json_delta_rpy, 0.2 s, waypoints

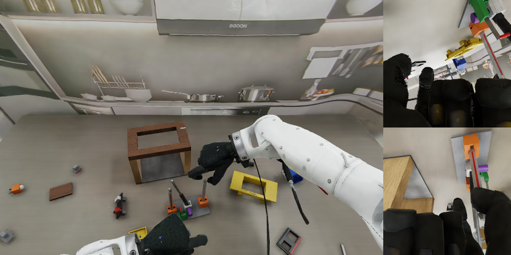R 459 -41 130, -48 14 -86, -46 -88 11, 15, tips -15 -136 175, -16 -164 175, -15 -132 119, 0 -126 108, 13 -127 98. L 298 -21 68, -9 -63 -77, 67 -61 42, 20, tips -8 140 187, -8 170 181, -9 142 118, 2 139 106, 16 129 87. Camera 96 -6 694, 72 1 -69, 3 -100 1

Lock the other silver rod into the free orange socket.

{"right": {"position": {"x": -11.6, "y": 0.7, "z": -13.4}, "grip": 0.19, "thumb": {"thumb_x": 0.4, "thumb_y": -0.2, "thumb_z": -0.1}, "index": {"index_x": 0.1, "index_y": 0.3, "index_z": -0.2}, "little": {"little_x": 0.0, "little_y": 0.0, "little_z": 0.1}}, "left": {"position": {"x": 0.1, "y": -0.2, "z": 0.2}, "rotation": {"roll": -0.1, "pitch": 0.1, "yaw": 0.0}, "grip": 0.22, "thumb": {"thumb_x": 0.7, "thumb_y": 0.5, "thumb_z": -0.3}, "index": {"index_x": 0.5, "index_y": -0.8, "index_z": -0.5}}}
